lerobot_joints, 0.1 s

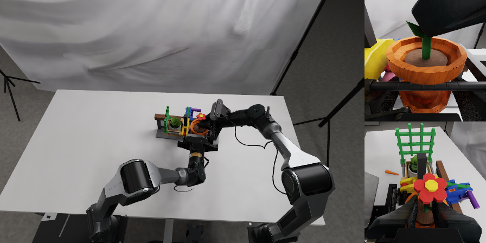R joints -2 102 -75 63 55 -95, 368 -39 238, 21 81 -55, 97 -23 3, 22. L joints -62 121 -65 -76 -59 39, 367 -35 152, 96 -7 -25, -7 -100 2, 77. Camera -98 10 910, 57 4 -82, 6 -100 0
{"right_j1.pos": -2.3, "right_j2.pos": 101.5, "right_j3.pos": -75.0, "right_j4.pos": 62.6, "right_j5.pos": 54.9, "right_j6.pos": -94.7, "right_grip.pos": 22, "left_j1.pos": -62.2, "left_j2.pos": 121.3, "left_j3.pos": -65.4, "left_j4.pos": -75.9, "left_j5.pos": -58.6, "left_j6.pos": 38.5, "left_grip.pos": 77}

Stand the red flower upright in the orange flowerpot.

{"right_j1.pos": -2.5, "right_j2.pos": 101.6, "right_j3.pos": -75.3, "right_j4.pos": 63.8, "right_j5.pos": 55.6, "right_j6.pos": -94.8, "right_grip.pos": 22, "left_j1.pos": -61.9, "left_j2.pos": 122.3, "left_j3.pos": -65.0, "left_j4.pos": -76.5, "left_j5.pos": -56.7, "left_j6.pos": 38.8, "left_grip.pos": 76}
